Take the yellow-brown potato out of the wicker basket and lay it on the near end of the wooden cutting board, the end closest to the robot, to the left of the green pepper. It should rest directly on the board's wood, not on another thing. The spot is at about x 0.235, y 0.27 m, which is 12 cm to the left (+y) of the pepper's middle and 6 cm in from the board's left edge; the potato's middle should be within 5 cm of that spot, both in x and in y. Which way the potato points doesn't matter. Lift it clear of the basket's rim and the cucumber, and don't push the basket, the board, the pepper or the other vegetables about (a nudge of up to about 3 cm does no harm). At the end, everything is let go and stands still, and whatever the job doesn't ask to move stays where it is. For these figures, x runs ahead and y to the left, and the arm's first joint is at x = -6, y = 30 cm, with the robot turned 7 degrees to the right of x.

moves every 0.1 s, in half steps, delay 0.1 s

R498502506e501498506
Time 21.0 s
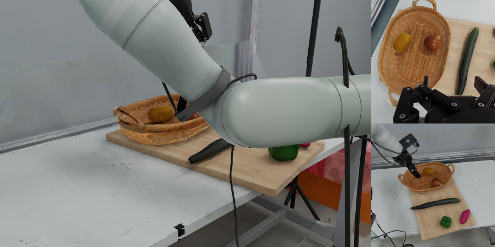C518 R502530478518591538590500456087e444468379

R492508519499504504500e506496519
R484520540497506510500e511492540
R477534560495508514500e519492560
R472544573494514515500e523494578
R468558583492516519500e527498590
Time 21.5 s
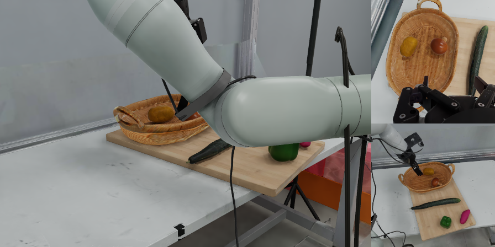C518 R498533487514592537587507451087e447467387

R466570589489516522500e533504602
R467582592487518522500e537510610
R466592589487522522500e539520611
R470598584487522522500e538528608
R475600576487522522500e539536604
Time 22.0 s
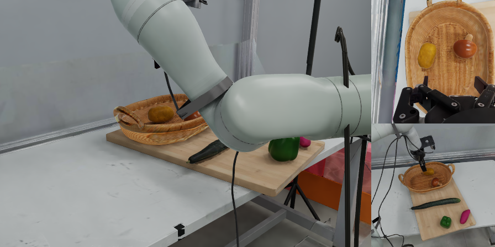C518 R488551510501596528574518435087e455469412

R480598567486522520500e539540597
R483590554488520516500e536540584
R489578543490516515500e530538568
R494560530492512511500e524530552
R498538516494508505500e517520532
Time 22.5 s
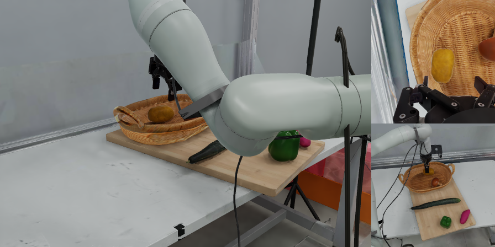C518 R483571525489597520558522422087e463478432

R498516506e507508515
R499506502
R501504498
R501504498
hold
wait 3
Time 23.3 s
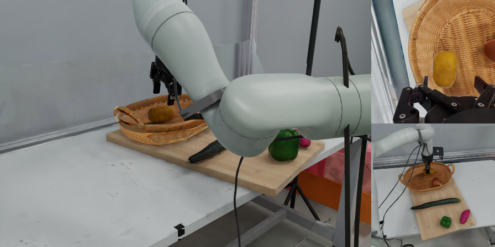C518 R483574527488598518556522420087e464480435

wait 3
R499512502500504500500
R498524503498506499500
R497520500
R499518502498504499500
R498518503500506500500
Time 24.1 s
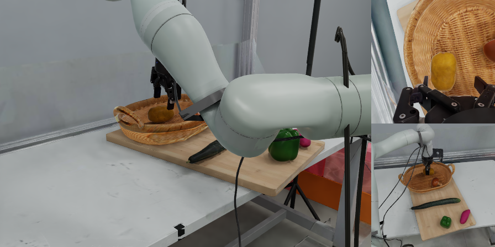C518 R483578527490598517553520418087e464482436

R498518503498506499500
R498516503
R498516503
R498516503500502500500
R496514502
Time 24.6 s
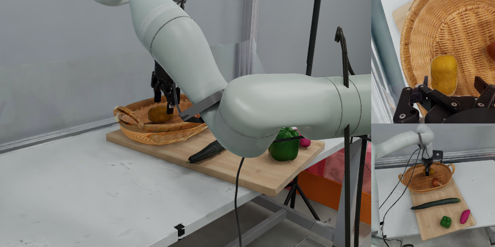C518 R482582528491598517550519416087e463484437

R497514500
R497512500
R496510502
R498510503
R499510502
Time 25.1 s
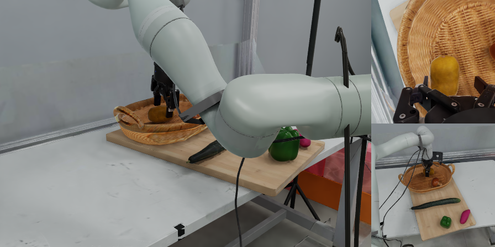C518 R482585528491598517550519415087e462486438

R499508502
R497506500
R497506500
R497508500
R499510502
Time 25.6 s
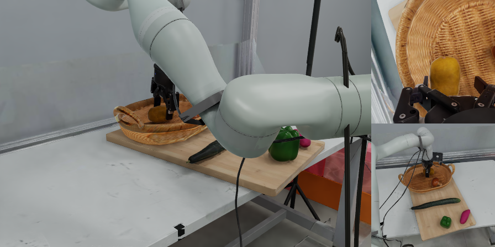C518 R482587528491598517550519415087e462487438

R496510502
R496508502
R497508500
R499508502
R499506502500500500460
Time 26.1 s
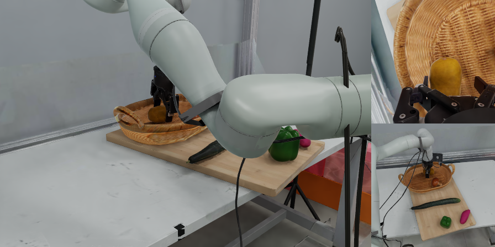C518 R482589529491598517550519415087e462488439

R497502500500500500460
R497500500500500500460
R500500500500500500460
R500500500500500500460
R497500500500500500460
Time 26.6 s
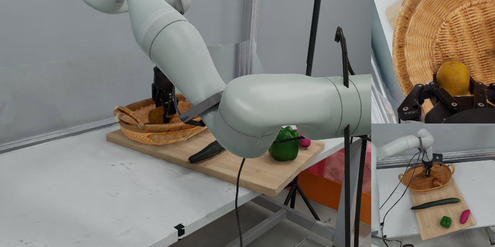C518 R482590529491598517550519415058e462488439

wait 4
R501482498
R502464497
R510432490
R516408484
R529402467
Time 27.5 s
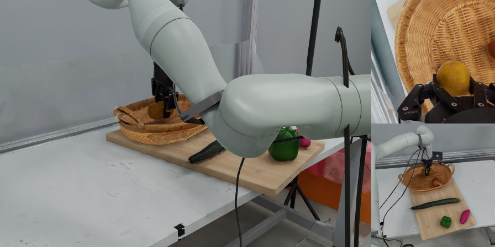C518 R482582526491598516550518415057e463484437

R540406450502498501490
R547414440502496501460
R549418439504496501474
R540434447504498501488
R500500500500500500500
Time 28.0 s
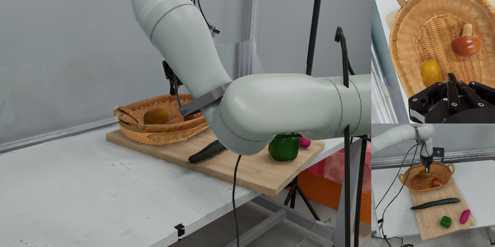C518 R493563512490598516553519417000e465472428

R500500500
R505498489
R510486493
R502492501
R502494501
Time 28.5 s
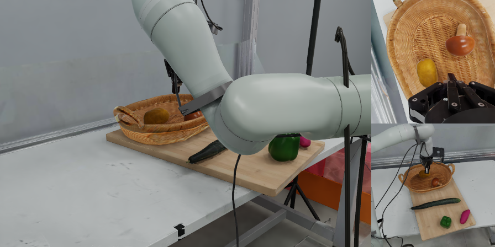C518 R494562511491598515553518417000e465471427

R502494501
R491498506503496500540
R480502510504494498540
R475508511504494498540
R475510511501494498540
R475514511500494497534
R476514513501492498520
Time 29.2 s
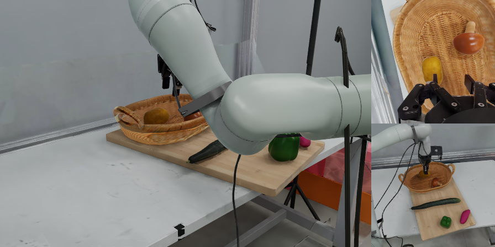C518 R489563513491598517557519420063e463472426

R477516511501492498506
R480514510501494498500
R481514509
R484512508500496497500
R485512507
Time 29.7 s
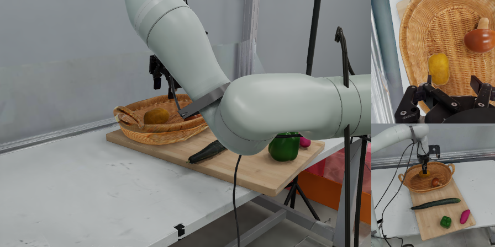C518 R484566516492598517561519423076e461475427

R487512505501496498500
R489512505501496498500
R491510506501496498500
R492510504
R492510504
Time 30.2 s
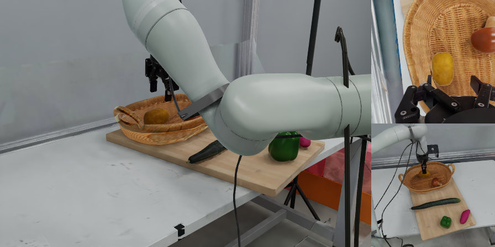C518 R481569517493598518564518425076e459477427

R493508503500498500500
R495508504
R495508504500498500500
R495510504
R496510502
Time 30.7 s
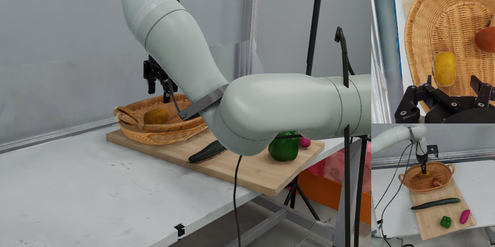C518 R480570518492598518565518426076e458478427

R496510502500498497500
R496510502
R495510504
R496510502
R496510502
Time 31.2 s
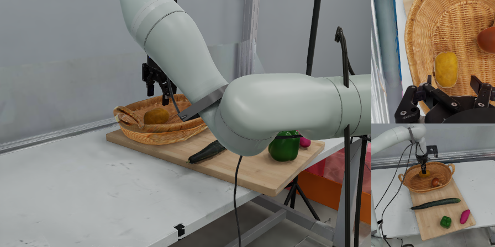C518 R479572519493598518566517427076e458479428

R496508502500498500500
R497506500
hold
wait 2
R499514502
R498524503
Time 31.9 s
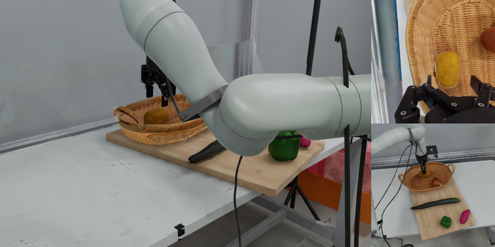C518 R478574519493598518566518427076e457480428

R499522502
R499520502497502500500
R499520502
R500520503
R500518503
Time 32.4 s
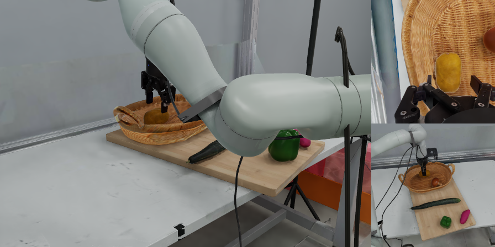C518 R478579520493598517566517427076e457482430

R499520502
R499518502
R499516502
R499514502
R499514502
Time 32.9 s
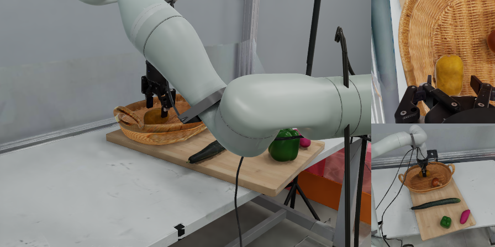C518 R478583521493598517566517427076e456484431

R499512502
R500510500
R500510500
R499510502
R499508502
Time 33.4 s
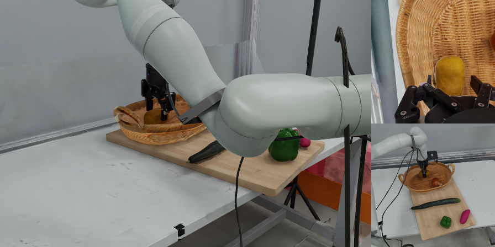C518 R478586521493598517566517427076e456485431

R500508500
R499508502
R499510502
R499510502
R499510502
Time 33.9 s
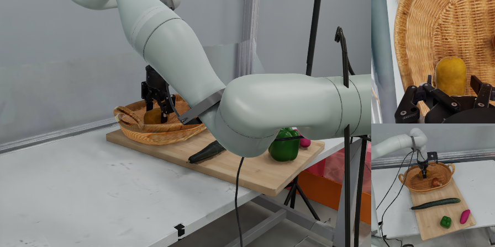C518 R477588522493598517566517427076e456486432

R500510500
R500510500
R498506499
R498502499499502502460
R500500500499502502460
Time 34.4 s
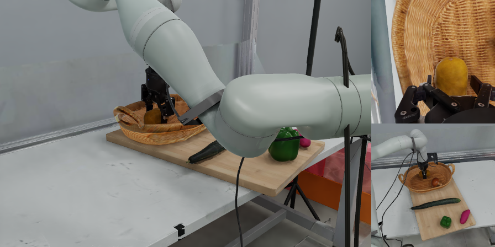C518 R477590522493598517565517426070e456487432

R502500501500500500460
R502502501500500500460
R500502500500500500460
R500500500500500500460
hold
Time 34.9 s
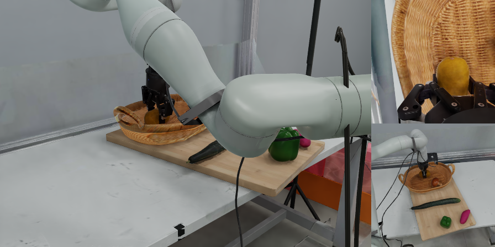C518 R477589522493598516565517426057e456486432

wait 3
R500488500
R501476498
R503456495
R507436497
R518422486
R527416473
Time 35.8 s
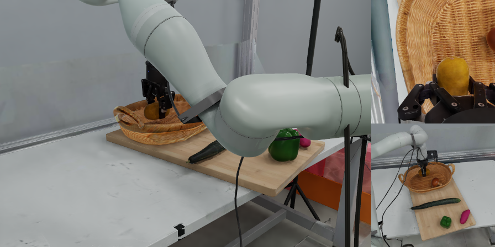C518 R478582519493599515565516426057e457483430

R540414457
R548416446
R547426448
R543436454
R534450463
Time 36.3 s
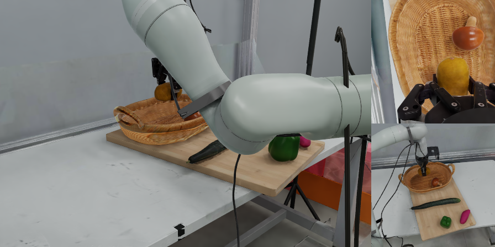C518 R488564507493599516566516426057e459472422

R526458470
R514476483
R505488496
R502494501
R502494501
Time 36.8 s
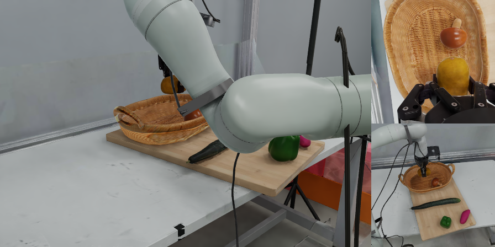C518 R493558502493598516565517426057e461468418

R502494501
R502494501
R500496500
hold
hold
R502496501
R502496501
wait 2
R506498499e501498498
R521500498503502500490e507492497
R545504493e513484495
R562508485504504501490e523474495
R578514477506506502490e530468489
R587518464506506502490e535462486
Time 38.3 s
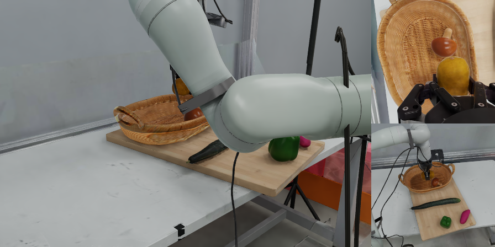C518 R503559500494598519564519426057e464464417

R594526451506506502490e539460483
R590534439504506501490e543458481
R585542423502506501490e545456478
R574548413e549456476
R561552404499502502490e550458474
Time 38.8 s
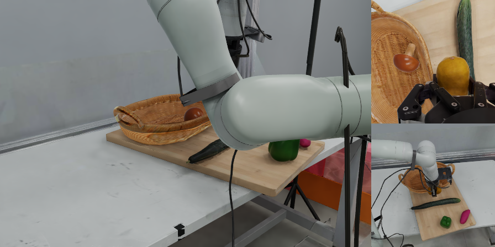C518 R527568485495597523562521424057e474454413

R545554399496500502490e547460472
R530554399494498501490e546464474
R518550402494498501490e543468474
R507544411495496504490e536474477
R499536426495496504490e533478482
